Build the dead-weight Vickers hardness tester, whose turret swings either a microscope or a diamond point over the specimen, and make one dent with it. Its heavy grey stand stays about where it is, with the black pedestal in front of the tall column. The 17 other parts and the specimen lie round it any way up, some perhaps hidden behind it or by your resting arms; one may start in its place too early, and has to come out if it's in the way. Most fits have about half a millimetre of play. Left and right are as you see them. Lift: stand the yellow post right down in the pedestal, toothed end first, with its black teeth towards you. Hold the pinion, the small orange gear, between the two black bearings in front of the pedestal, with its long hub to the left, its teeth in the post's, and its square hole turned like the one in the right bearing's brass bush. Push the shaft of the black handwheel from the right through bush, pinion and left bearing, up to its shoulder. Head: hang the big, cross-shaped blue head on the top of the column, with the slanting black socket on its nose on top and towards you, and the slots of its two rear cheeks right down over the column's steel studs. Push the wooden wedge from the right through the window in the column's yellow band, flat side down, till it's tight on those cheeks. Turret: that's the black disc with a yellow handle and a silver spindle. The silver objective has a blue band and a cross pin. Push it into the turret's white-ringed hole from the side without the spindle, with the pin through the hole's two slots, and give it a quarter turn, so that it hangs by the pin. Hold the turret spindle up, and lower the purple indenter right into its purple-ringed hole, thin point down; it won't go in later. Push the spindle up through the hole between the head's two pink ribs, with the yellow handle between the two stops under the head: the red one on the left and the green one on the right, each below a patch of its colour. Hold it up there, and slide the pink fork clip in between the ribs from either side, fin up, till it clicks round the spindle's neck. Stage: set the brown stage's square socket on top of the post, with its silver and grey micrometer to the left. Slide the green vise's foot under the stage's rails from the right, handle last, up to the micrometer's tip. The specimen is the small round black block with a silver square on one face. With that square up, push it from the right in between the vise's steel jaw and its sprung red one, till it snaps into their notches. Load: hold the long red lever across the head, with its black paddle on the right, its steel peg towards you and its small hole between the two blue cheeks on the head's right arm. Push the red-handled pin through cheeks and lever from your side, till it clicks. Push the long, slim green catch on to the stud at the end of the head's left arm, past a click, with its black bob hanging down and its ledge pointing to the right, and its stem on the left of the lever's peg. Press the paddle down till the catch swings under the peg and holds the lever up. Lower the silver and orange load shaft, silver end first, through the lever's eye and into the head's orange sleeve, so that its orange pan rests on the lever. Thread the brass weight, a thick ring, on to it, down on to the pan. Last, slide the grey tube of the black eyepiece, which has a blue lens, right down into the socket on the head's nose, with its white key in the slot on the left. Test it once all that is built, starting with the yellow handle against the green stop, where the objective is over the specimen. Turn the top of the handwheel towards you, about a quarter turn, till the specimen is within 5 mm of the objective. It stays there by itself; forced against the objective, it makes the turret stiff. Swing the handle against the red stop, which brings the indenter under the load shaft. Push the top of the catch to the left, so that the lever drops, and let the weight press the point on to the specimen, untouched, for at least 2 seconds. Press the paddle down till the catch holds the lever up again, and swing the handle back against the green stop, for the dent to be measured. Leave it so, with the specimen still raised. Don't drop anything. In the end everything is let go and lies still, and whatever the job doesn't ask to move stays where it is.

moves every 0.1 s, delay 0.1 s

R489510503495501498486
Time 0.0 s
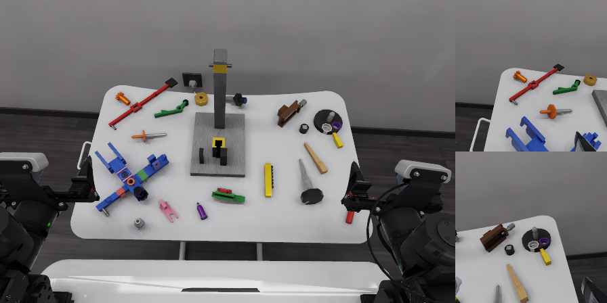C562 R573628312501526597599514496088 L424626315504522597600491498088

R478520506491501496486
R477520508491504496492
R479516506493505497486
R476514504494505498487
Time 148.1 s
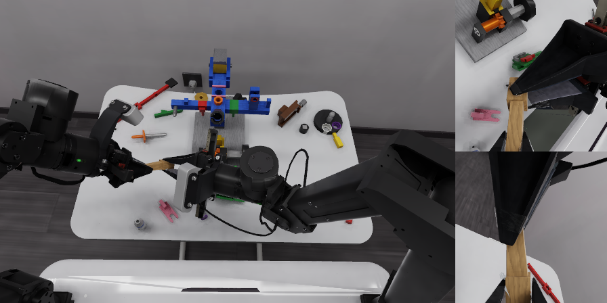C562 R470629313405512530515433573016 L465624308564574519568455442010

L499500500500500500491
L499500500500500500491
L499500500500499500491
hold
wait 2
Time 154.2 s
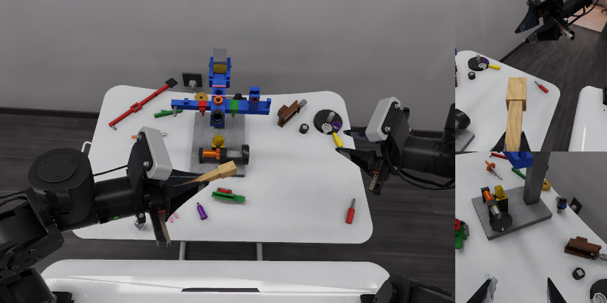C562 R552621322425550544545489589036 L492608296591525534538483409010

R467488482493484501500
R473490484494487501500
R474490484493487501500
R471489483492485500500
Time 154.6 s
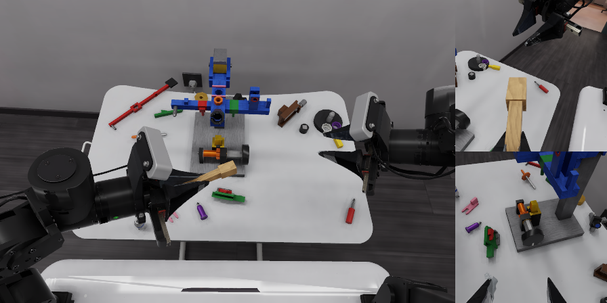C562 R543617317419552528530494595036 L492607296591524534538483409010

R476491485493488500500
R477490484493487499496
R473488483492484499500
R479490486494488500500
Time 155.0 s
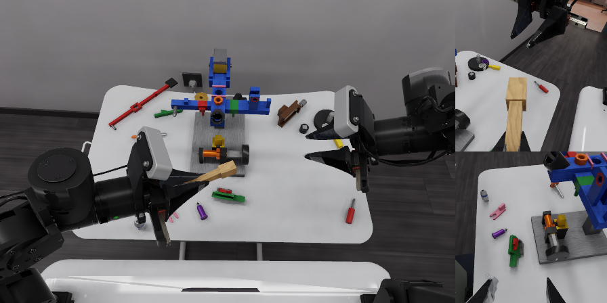C562 R534613314416554512514500599034 L492607296591524534538483409010

R479490485494488500500
R474486484493484499500
R480490486494487499500
R480491486493487500500
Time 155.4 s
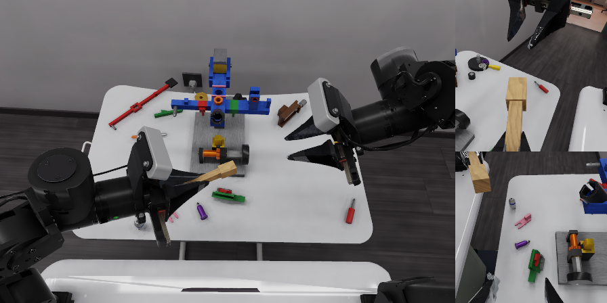C562 R523608310417555492494505600033 L492607296591524534538483409010

R474488485493485500500
R478490487495488500500
R481491487495489501500
R480491488494489501500
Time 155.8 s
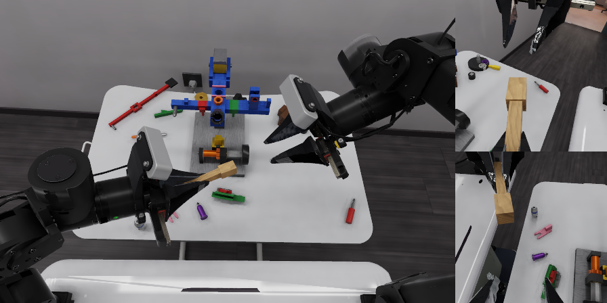C562 R516605307419555478479509597033 L492607296591524534538483409010

R478491487494489501500
R484491488494491502500
R487493490495494502500
R489496490496496501500
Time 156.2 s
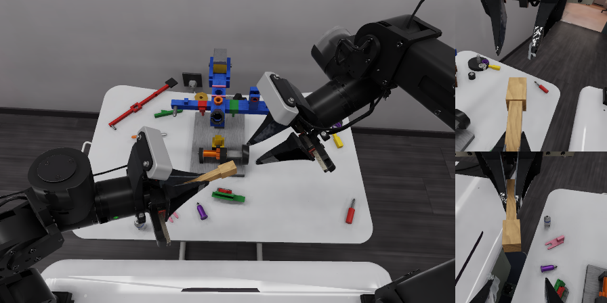C562 R509604305423554466468513594033 L492607296591524534538483409010

R490496491496497501500
R491497493496498501500
R492497493496498501500
R491496493496498502500
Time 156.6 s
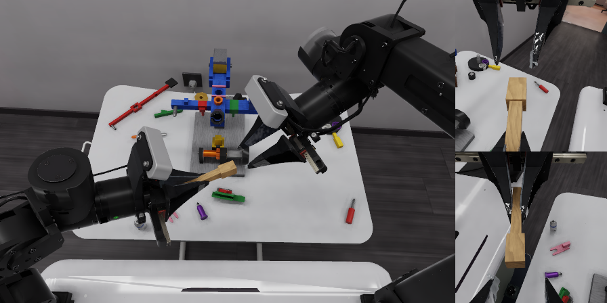C562 R506604303424554463464513593033 L492607296591524534538483409010

R491497493496498502500
R494497494496499501500
R497496495497499501500
R499496496497500501500
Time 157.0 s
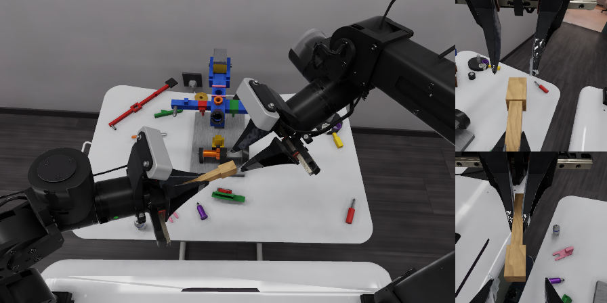C562 R504604302424553461463514592033 L492607296591524534538483409010

R499496496497500501500
R499496496497500501500
R499497496497500501500
R500497496
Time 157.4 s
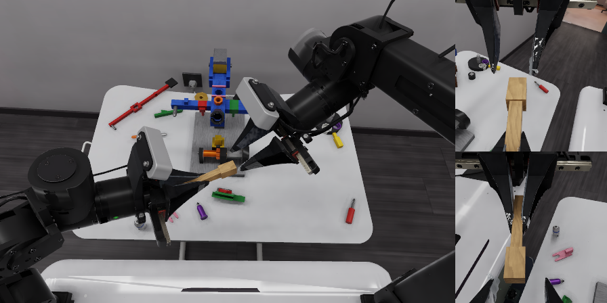C562 R503604302424552461463514592033 L492607296591524534538483409010

R500498497
R500499498
hold
hold
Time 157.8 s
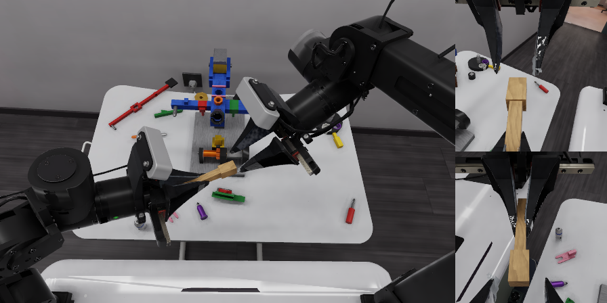C562 R503604301424551460463516591033 L492607296591524534538483409010

hold
R495503497499500499500
R491506495498500498500
R489507496
R491507498499500499500
R494505499
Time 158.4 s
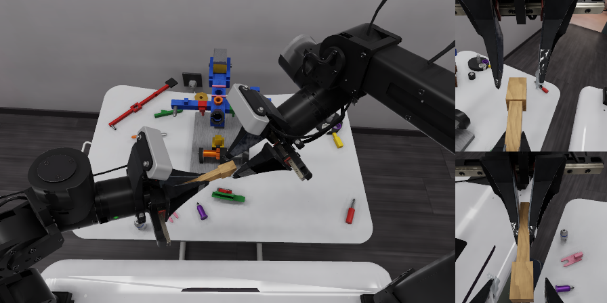C562 R500605299425551458462519591033 L492607296591524534538483409010

R495504499
R495505499
R494505499
R494504500
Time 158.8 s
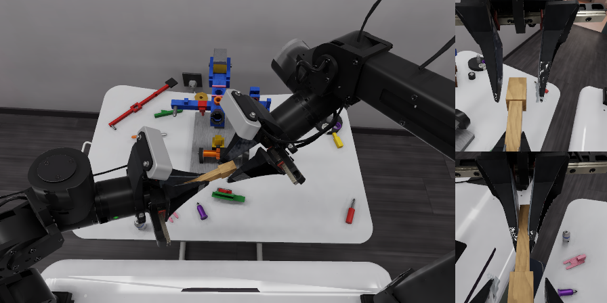C562 R498607298425551458462520590033 L492607296591524534538483409010

R496503500
R497502501
R498501501
R499501502
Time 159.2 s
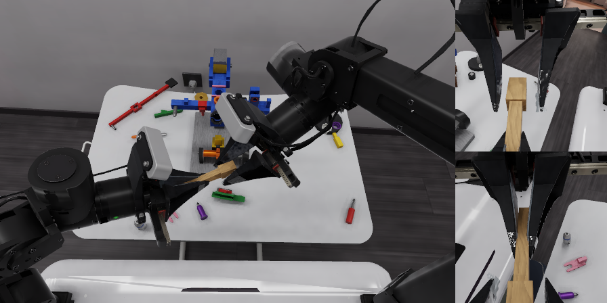C562 R497608297425551458462520590033 L492607296591524534538483409010

R500501502
R500501502
R500502502
R501502502501500499466
R501501501501500499466
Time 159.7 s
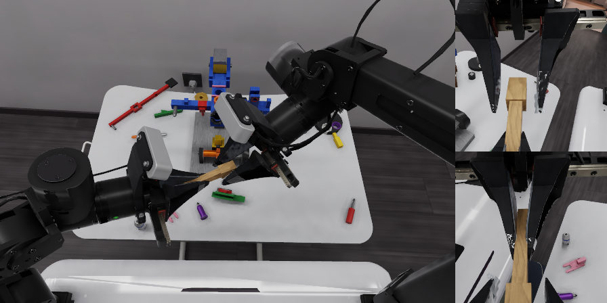C562 R497608298425551458462519591026 L492607296591524534538483409010

R501501501501500499480
R501501501500500499485
R501501501500500499485
R500501500500500499485
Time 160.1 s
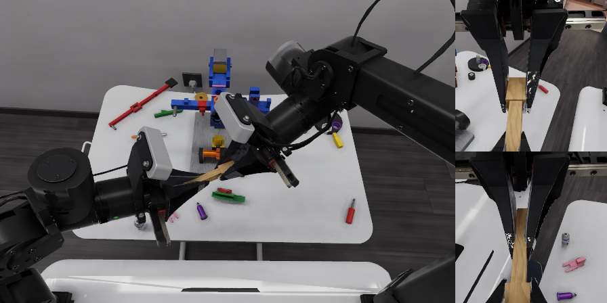C562 R497607298425551458462519591015 L492607296591524534538483409010

hold
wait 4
L499501500500500501522
L500500500500500501522
L500500500500500500517
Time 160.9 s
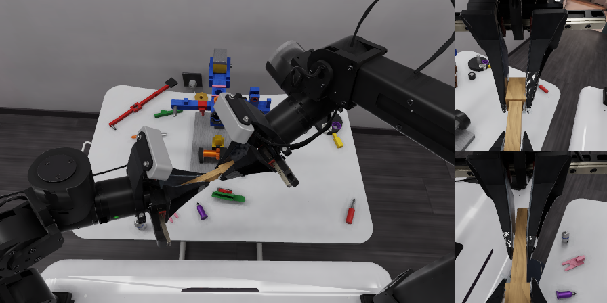C562 R497609298426553459463519591015 L492607296591525534538483409027

R499497499
R499497499
R499497499
R499497499
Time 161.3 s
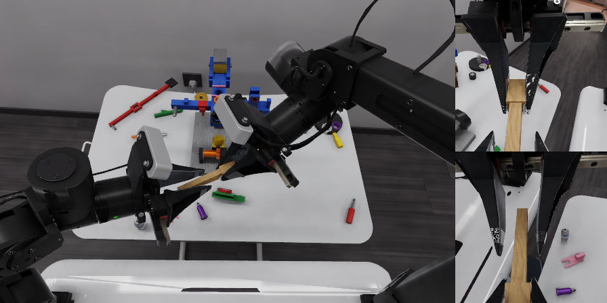C562 R497608298426553458463519591015 L492607296591525534538484409030

R499498499 L495499498
L490498496
L481497492
L475498489
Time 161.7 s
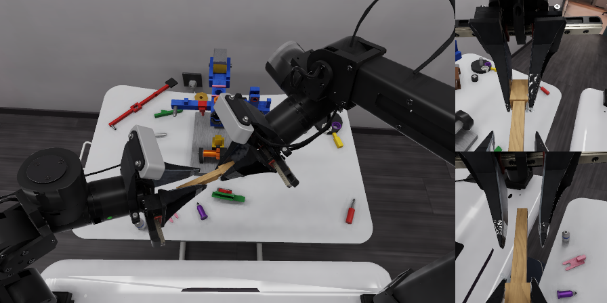C562 R497608298426552458462520591015 L488605295591523535539484409030

L472498487
L472499486
R503497515501502499490 L472506494497499505500
R507494529502504498490 L471511502496497506500
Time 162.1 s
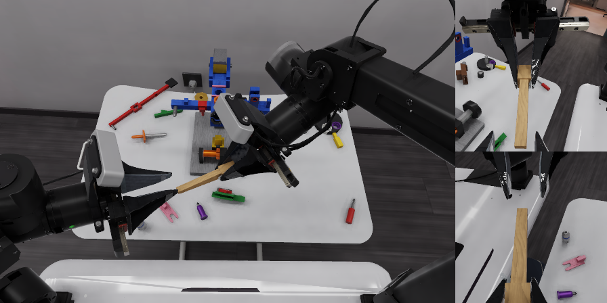C562 R497607299425552458463520591015 L477603292590523537541484410030

R510494538503504497490 L471515508496495507500
R508498523502502497490 L482510503497498505500
R510499521502503497490 L485510507497498504500
R512496527502504498490 L481513514496495505500
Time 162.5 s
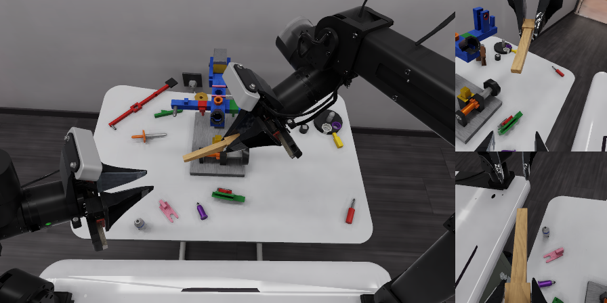C562 R499605309423553463468518593015 L469607295586530542548484414030

R515495536503506498490 L476517519494493506500
R511499522502503498490 L485510510496497504500
R512500521502504498490 L485509509496497503500
R514499527502505499490 L481510513496496503500
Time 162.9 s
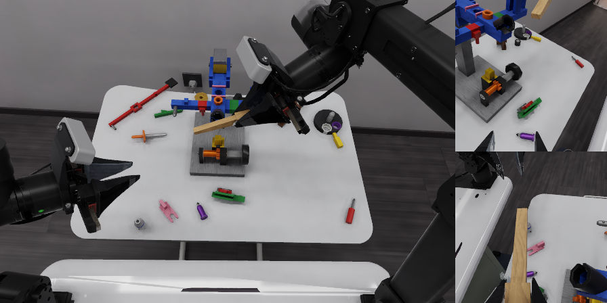C562 R503602320421554470474516595015 L461612302579538547557482420030

R518498536503507500490 L475514518494493504500
R512500523502504499490 L485509510496497502500
R512502521501504500490 L484507509497497501500
R514503526502505501490 L479507512496496501500
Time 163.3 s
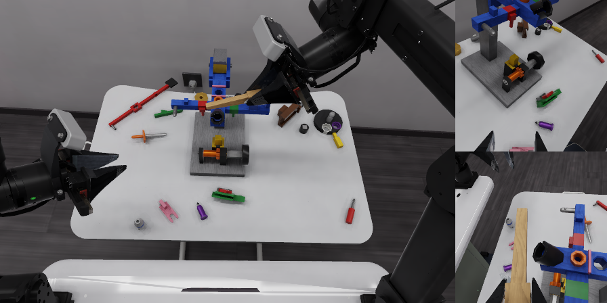C562 R508601331419554477481513597015 L453616308573544551564480426030

R519504534503507502490 L473510516495494501500
R512502522502504501490 L484507508496497500500
R511504522503504501490 L484505508497498500500
R513507526503504502490 L479506511497496500500
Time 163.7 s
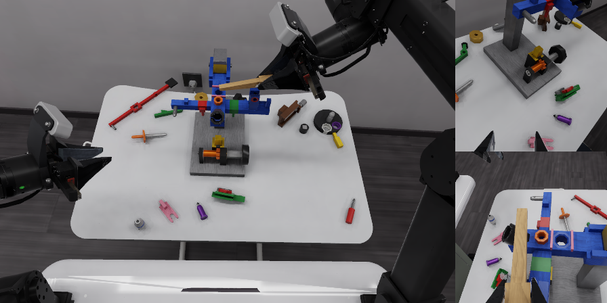C562 R514602341416553485489510599015 L444620314568549555570478433030

R518511534504506502490 L473510514496494501500
R513508523503504501490 L484505508497497500500
R511509521504504501490 L483506509497498501500
R511512524504504502490 L478508511497496501500
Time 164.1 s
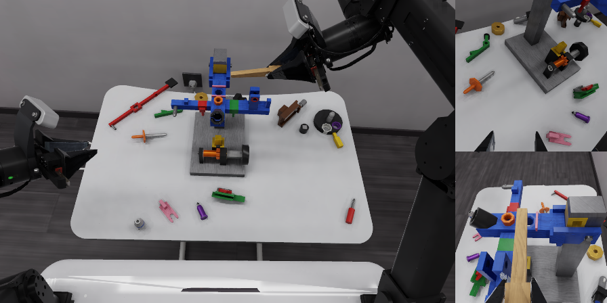C562 R519606351415552492495507600015 L435623319563553557576477439030

R514517529504505502490 L475510512496495502500
R511514522503504501490 L483507509498497501500
R502507515503502501490 L486506508498498502500
R495505510 L486506507498498502500
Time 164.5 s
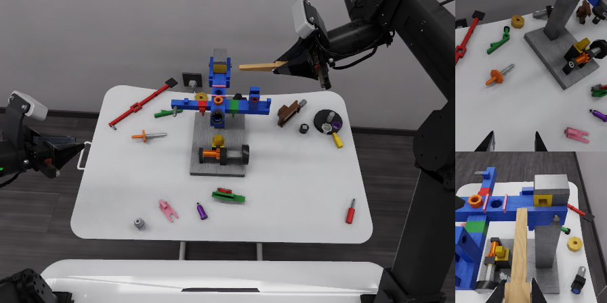C562 R524611359414550499501502600015 L427627323558556559579476444030

R494506508501501500490 L486506507498497502500
R495506507 L489506505498498502500
R496505506501501500490 L492504505
R497505505 L493503504499499501500
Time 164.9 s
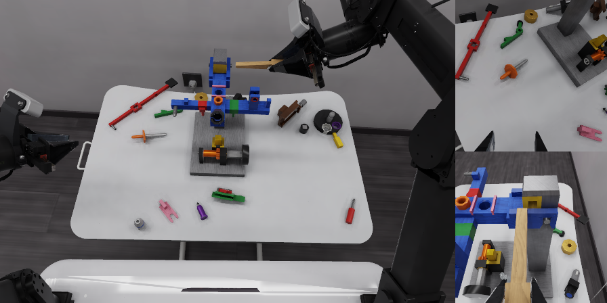C562 R522612361413550500501501600015 L423629326555559559581477447030

R497504505 L494503503499498501500
R497504504501501500490 L494503503
R497504504 L494503503499499501500
R498503504 L494502502
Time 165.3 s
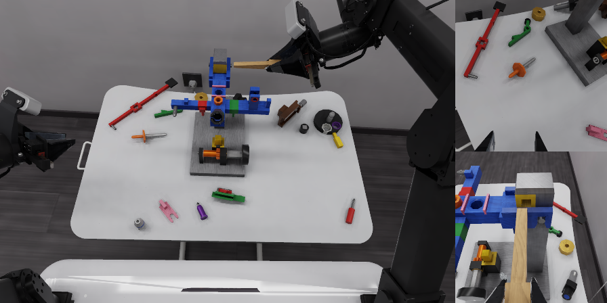C562 R521614363413549501502501600015 L421630327553560560583479448030

R499500503 L497501501
hold
hold
hold
